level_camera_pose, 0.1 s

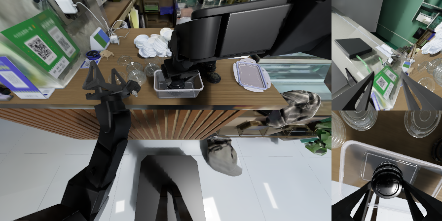R 43 275 301, -7 98 21, 95 0 31, 73. L -188 181 252, -23 -46 85, 38 77 52, 60. Base. Camera 338, -1 87 50, 100 1 0
R511569325493598521595500531073 L453545313477454585538577552060 B500500500

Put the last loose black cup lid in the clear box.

R511569325493598521595500531072
